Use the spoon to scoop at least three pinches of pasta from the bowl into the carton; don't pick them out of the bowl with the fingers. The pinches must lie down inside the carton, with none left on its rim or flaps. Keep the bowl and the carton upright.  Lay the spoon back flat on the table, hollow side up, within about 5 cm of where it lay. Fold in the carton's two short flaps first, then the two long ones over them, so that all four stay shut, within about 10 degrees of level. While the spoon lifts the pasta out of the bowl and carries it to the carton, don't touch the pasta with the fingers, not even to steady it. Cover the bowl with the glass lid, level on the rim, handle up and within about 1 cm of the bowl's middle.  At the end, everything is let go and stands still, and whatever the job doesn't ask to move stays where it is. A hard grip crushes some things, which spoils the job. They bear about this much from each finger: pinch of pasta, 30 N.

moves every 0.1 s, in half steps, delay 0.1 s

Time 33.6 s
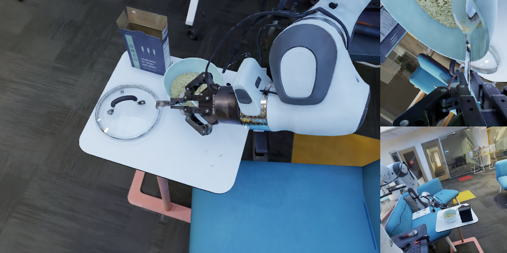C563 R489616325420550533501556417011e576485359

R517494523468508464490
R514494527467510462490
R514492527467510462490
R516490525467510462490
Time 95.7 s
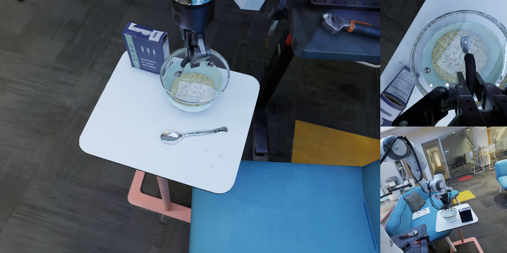C563 R500605345502600503531502405013e560458400

R497492490495498506490
R497492490495498506490
R497492490495498506490
R497492490495496506490
R497492490495496506490
R499492491496498505490
R498494494
R497494492
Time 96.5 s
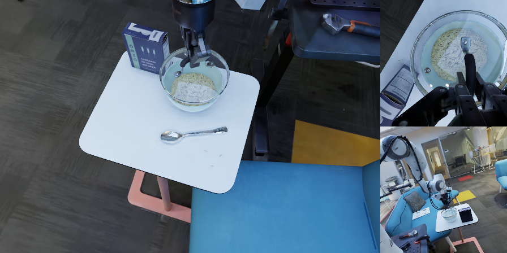C563 R500605345501600502531501405013e560457400

R498494494
R498494494
R496500491
R495504489
R493510488
R493514488
R493522488
R493528488
R492532486
R492534486
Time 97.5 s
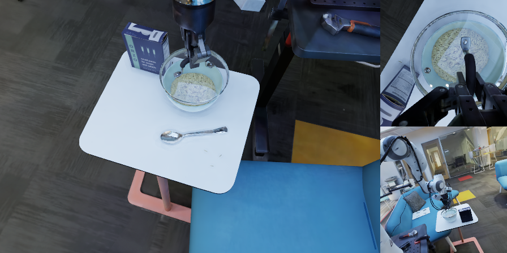C563 R500606345501600502531501405013e559458400

R491528484
R490528483
R489526481
R490526480
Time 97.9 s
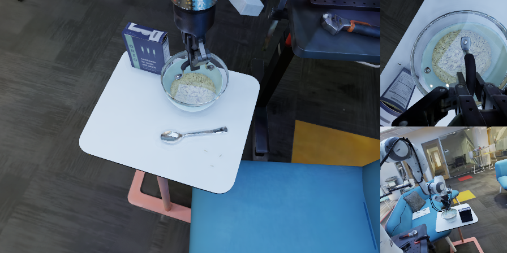C563 R500609346501600502531501405014e558459400

R490524480
R491524481
R491524481
R491524481
R491524481
R491524481
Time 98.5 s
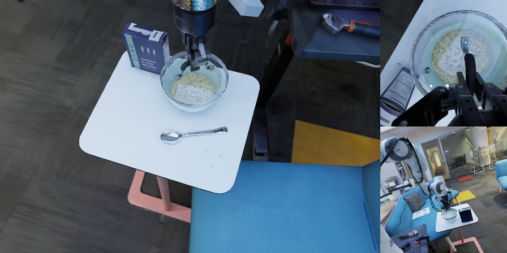C563 R500609345500600501531501405014e558459399

R493524483
R493522488
R496520491
R493512490
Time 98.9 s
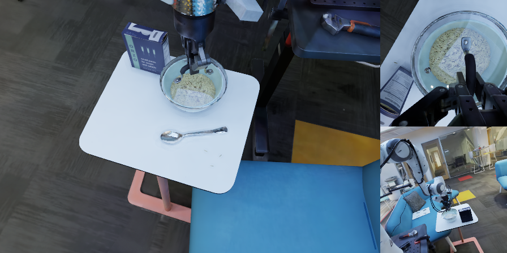C563 R500611344500600501532501405014e557461399

R491502491
R491502491
R491502491
R491502491498498501514
R493502490
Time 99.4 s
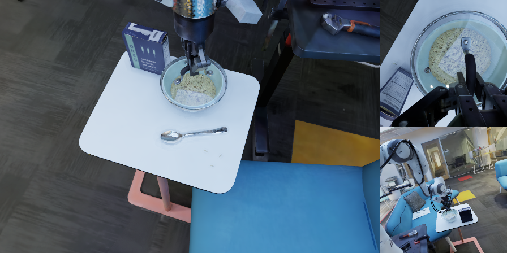C563 R500612344500600501532501405014e557461399

R494500492498498501516
R494500492498498501514
R495500494498498501519
R495500494498498501514
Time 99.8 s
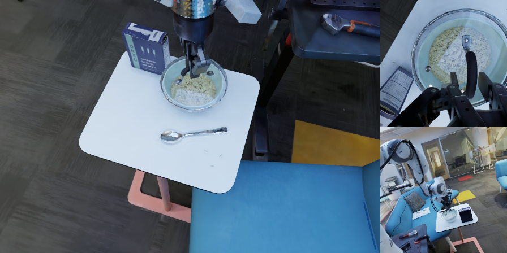C563 R499611344500600501532501405031e557461398

R495474494500498500511
R495448494
R499424496
R506404498
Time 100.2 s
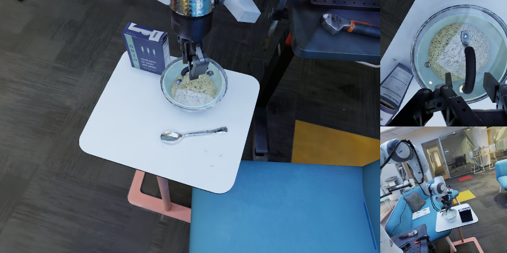C563 R498609343499600500532501405043e558460399

R512396503
R519394509
R522422513
R526450516501498494500
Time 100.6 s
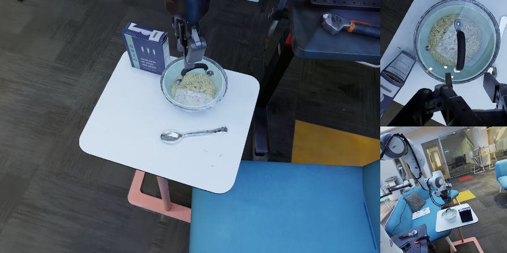C563 R495597341497600500531501405043e562455401

R528476514501498494500
R528490514500498493500
R525492511500498493500
R521490509500498493500
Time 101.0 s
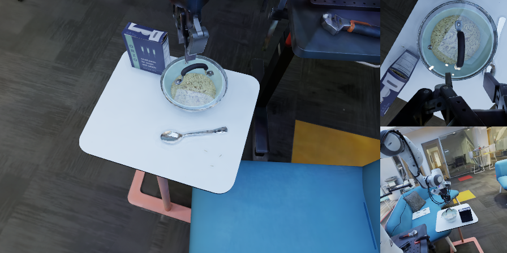C563 R496593342497600501531502405043e564452402

R520488507498498494500
R520488507498496494500
R520488507498496494500
R519488506498496494500
R519488506498496494500
R519488506498498494500
R519488506499498496500
R519488506499496496500
R519488506499496496500
R519488506499496496500
R519488506499496496500
R519488506499496496500
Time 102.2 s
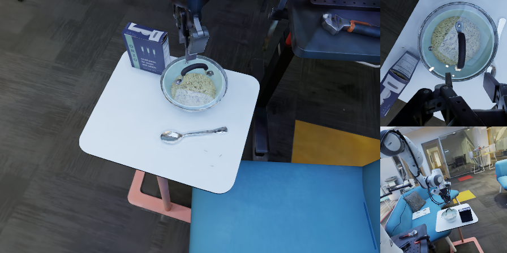C563 R496593342497600501531502405043e564452402

R516488505
R512490506
R509494506
R505496504
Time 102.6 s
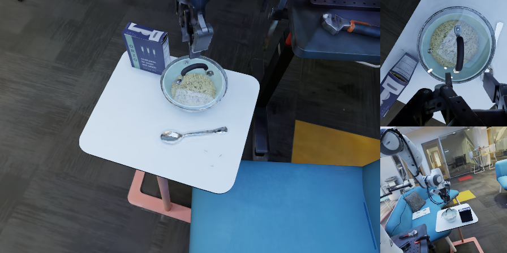C563 R498592343498600500532501405043e565451403

R505498504
R504498502
hold
hold
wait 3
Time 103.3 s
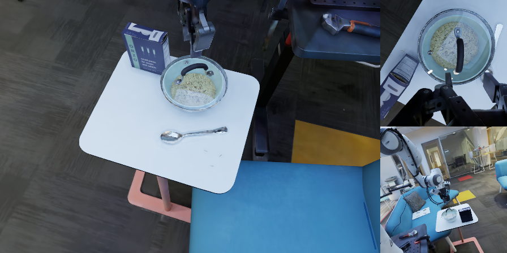C563 R499592343499600500532501405043e566450403

hold
hold
hold
hold
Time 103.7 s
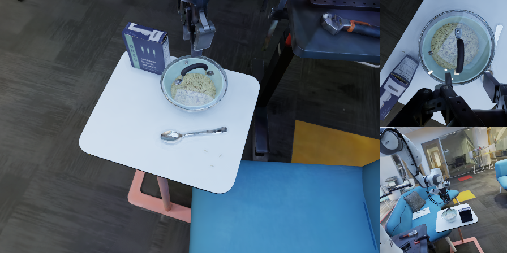C563 R499592343499600500532501405043e566450404

hold
hold
hold
hold
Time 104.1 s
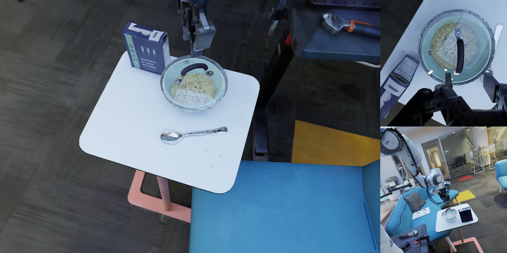C563 R499592343499600500532501405043e566450404

done
